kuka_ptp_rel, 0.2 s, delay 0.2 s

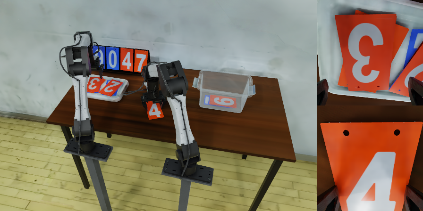R joints 37 125 93 -58 0 8, 331 14 13, 0 0 -100, 47 -88 0, 77. L joints 22 137 128 -82 0 9, 427 402 81, -1 0 -100, 22 -97 0, 97. Camera -619 -273 943, 71 19 -68, 26 -97 0

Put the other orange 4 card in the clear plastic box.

R: GRIP(69.6)
L: GRIP(97.0)
